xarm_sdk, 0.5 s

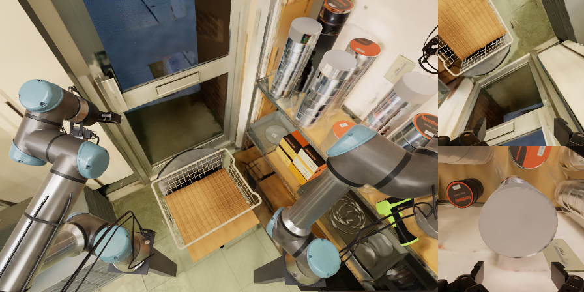R 587 -731 450, 22 -30 -93, 81 59 0, 87. L 369 427 314, 47 1 -88, -3 100 0, 88. Camera -119 11 966, 54 1 -84, 6 -100 2
right.set_servo_cartesian([586.6, -731.1, 450.2, 179.9, 22.2, 126.1])
right.set_gripper_position(845)
left.set_servo_cartesian([369.0, 427.3, 314.0, 179.9, 27.9, -178.5])
left.set_gripper_position(850)

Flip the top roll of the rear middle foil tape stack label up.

right.set_servo_cartesian([604.9, -751.4, 403.8, 180.0, 22.2, 126.1])
